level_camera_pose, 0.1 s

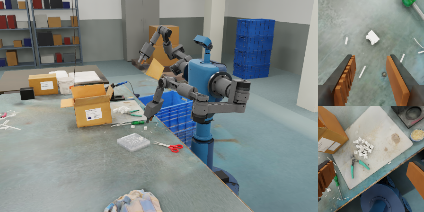R -140 463 2263, -52 83 -20, 27 38 89, 68. L -62 734 1744, -28 92 27, 55 -8 83, 29. Camera 811, 0 34 94, 100 0 0
R465616816448583480527538589068 L484683686472592527555492583029

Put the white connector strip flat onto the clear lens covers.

L486686686479592534565487575028
